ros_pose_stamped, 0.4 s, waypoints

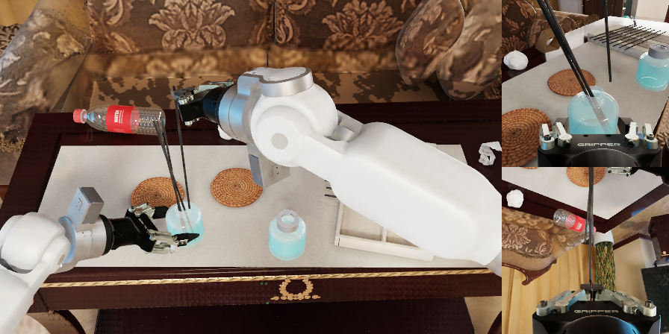R 691 129 334, 71 57 -42, -59 80 8, 2. L 673 143 34, 51 -70 -50, -81 -58 0, 68. Camera 8 -3 886, 69 2 -72, 1 -100 -2
right_pose: {position: {x: 0.6910, y: 0.1289, z: 0.3344}, orientation: {x: -0.243, y: 0.807, z: 0.202, w: 0.500}}
right_gripper: {position: 0.0024}
left_pose: {position: {x: 0.6731, y: 0.1435, z: 0.0342}, orientation: {x: 0.770, y: -0.395, z: 0.447, w: 0.227}}
left_gripper: {position: 0.0680}

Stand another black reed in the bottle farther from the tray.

right_pose: {position: {x: 0.6889, y: 0.1429, z: 0.3364}, orientation: {x: -0.267, y: 0.800, z: 0.191, w: 0.503}}
right_gripper: {position: 0.0000}
left_pose: {position: {x: 0.6731, y: 0.1435, z: 0.0342}, orientation: {x: 0.771, y: -0.394, z: 0.445, w: 0.229}}
left_gripper: {position: 0.0578}
